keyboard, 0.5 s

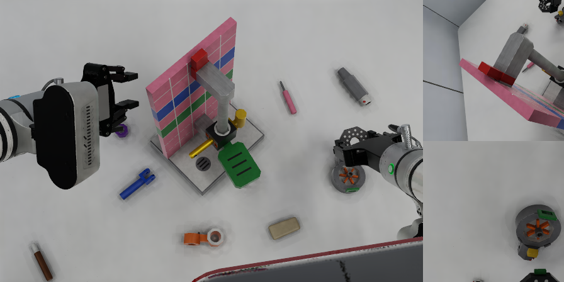R 228 739 280, -12 84 53, -96 4 -27, 47. L -111 595 297, 49 67 56, -2 65 -76, 30. Camera 831, 0 93 36, 100 0 0

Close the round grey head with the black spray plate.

R> d2 f9 s20 i4 e3 j2 x44
